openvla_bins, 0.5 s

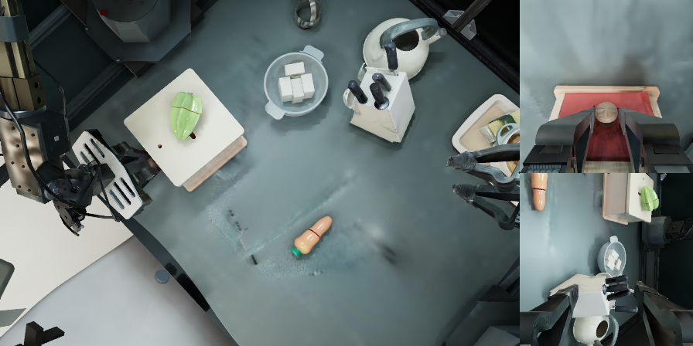R 251 5 461, -65 -30 70, -47 -57 -68, 55. L -196 -16 661, 33 -14 93, -64 -76 12, 24. Camera 713, 0 -13 -99

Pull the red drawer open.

128 128 128 128 128 128 225 110 144 125 130 129 128 0
